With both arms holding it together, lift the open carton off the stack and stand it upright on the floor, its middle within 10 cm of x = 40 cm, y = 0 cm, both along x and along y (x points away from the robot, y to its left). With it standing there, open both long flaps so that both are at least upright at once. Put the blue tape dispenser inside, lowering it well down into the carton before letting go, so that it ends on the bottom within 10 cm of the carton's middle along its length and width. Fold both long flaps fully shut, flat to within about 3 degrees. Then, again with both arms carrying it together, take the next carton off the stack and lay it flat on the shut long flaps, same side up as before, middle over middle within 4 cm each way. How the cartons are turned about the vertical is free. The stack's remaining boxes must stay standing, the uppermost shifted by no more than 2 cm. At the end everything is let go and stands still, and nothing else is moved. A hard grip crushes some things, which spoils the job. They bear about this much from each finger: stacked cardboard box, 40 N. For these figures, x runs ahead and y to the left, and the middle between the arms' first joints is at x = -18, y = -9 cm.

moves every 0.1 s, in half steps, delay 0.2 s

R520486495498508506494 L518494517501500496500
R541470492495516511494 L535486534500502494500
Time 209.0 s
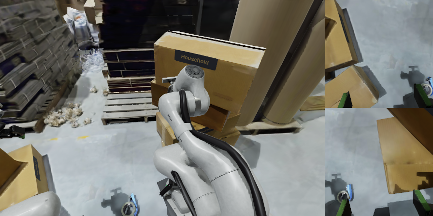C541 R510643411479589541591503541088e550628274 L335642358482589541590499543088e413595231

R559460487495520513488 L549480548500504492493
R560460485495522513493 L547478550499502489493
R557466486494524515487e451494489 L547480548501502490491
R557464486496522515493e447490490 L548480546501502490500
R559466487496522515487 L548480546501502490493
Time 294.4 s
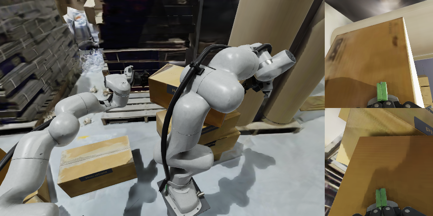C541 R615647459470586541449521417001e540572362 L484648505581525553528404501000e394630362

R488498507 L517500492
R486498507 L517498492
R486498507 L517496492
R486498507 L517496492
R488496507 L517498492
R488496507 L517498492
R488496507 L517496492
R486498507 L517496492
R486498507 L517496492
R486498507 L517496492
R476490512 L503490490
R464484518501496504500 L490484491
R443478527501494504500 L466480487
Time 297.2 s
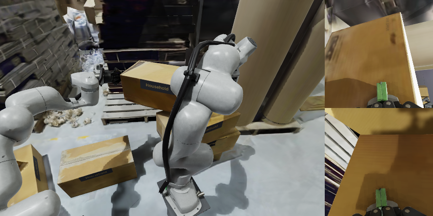C541 R570640479461585534464520409001e534570354 L432641501575525561527404506000e357613350

R425494520499494504500 L451492483500498500500
R423492519499494502500 L449492481500496500500
R421492519501494502500 L449492481499496498500
R421494517501494502500 L449492481499496498500
R422496515499494502500 L450494479
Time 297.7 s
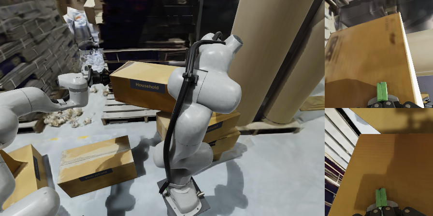C541 R553639484458585531469519407001e532570354 L414640498571525565527404508000e349609343

R421494517499494502500 L450492479500498500500
R422494515499494502500 L450494479501498498500
R422496513501494504500 L450496477501496498500
R423496511501494504500 L452496477501496498500
R421496510501492502500 L450496477
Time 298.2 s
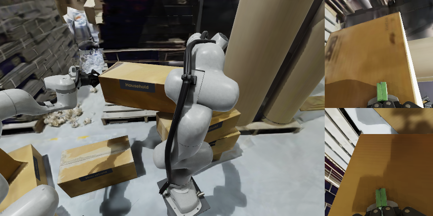C541 R536639487456585529474519405001e530570354 L397640493568525569526404509000e341606336

R421496510499494502500 L450496477501498498500
R421498508499494502500 L450498477501498498500
R421502508499494502500 L451498473501496498500
R421502510501494502500 L453498473501496498500
R421502510501494504500 L453498473501498498500
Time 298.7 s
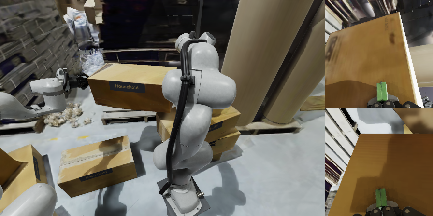C541 R519640489455585526480519404001e528570355 L379641488564525573526404511000e334604328

R421502508499494504500 L453500473501498498500
R422504506499492502500 L454502471501498498500
R422506506499494502500 L454504471501496498500
R422508506499494502500 L456506470
R422508504499494502500 L456506472501498498500
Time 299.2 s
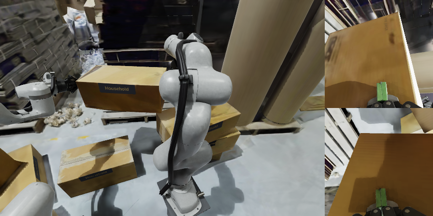C541 R502641491453585523486518403001e526570357 L363642481560525576525404512000e329603319

R422510504499494502500 L454508469501498498500
R422512504501492504500 L456510470501496498500
R425518503501492504500 L461514469501496498500
R425520503499492502500 L461516469502496499500
R427524502500494500500 L463522468502496499500
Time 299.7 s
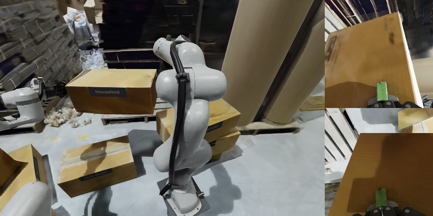C541 R485646492451585520492518402001e523570360 L347647473555525579524404514000e324603310

R428524500499494502500 L463524468503498497500
R432530499499494502500 L467528469503498497500
R435534497499492502500 L471528470503496497500
R436536498501492502500 L473534468501496498500
R437538496501494504500 L473536468501496498500
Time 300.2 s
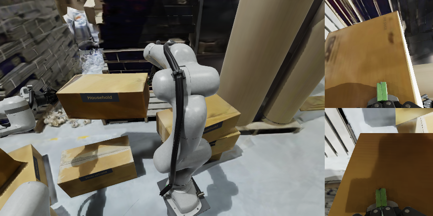C541 R470654492450585516498518402001e520571365 L334655464551524583523404514000e319606302

R439540494499494502500 L478536467501498498500
R442542493499492502500 L478540467502498499500
R442542493499492502500 L480542468502498499500
R444542492501494502500 L481542468503496497500
R445544490501494502500 L481542468
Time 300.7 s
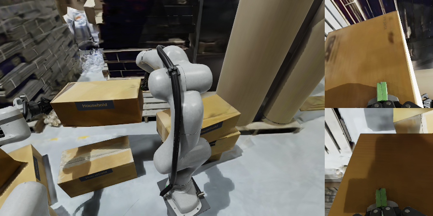C541 R458666491449585513505518402001e516573371 L324667454547524585522404515000e315610294

R445544488499494502500 L482542466501498498500
R446544486499494502500 L484540467501498498500
R445542488499494502500 L484540467
R446542484499494502500 L484542465502498499500
R446544484499494502500 L485544463502498499500
